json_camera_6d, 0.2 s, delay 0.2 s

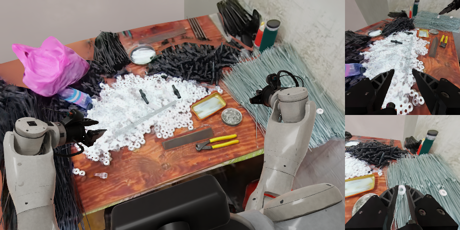R 339 -86 959, -5 -28 96, 96 -27 -2, 19. L -264 45 898, 56 -8 83, 71 57 -42, 45. Camera 882, -4 -56 -83
{"right": {"position": [0.339, -0.086, 0.959], "rotation": [-0.261, -0.923, -0.283, 0.964, -0.265, -0.022], "gripper": 0.019}, "left": {"position": [-0.264, 0.045, 0.898], "rotation": [0.438, -0.818, -0.374, 0.706, 0.570, -0.420], "gripper": 0.045}}

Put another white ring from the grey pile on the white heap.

{"right": {"position": [0.218, -0.091, 0.973], "rotation": [-0.363, -0.883, -0.297, 0.905, -0.410, 0.116], "gripper": 0.005}, "left": {"position": [-0.264, 0.045, 0.898], "rotation": [0.438, -0.818, -0.372, 0.708, 0.569, -0.419], "gripper": 0.046}}
